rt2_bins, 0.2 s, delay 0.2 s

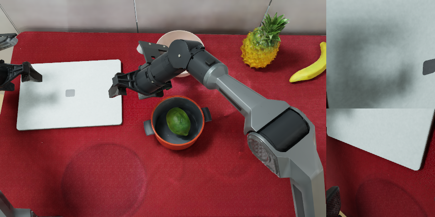R 348 103 153, -5 63 -77, 22 -75 -62, 84. L 418 405 71, 18 -43 -88, 5 -89 44, 100. Camera -10 11 961, 37 0 -93, 1 -100 0

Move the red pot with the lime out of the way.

0 113 114 126 113 112 147 94 128 128 128 128 128 128 0
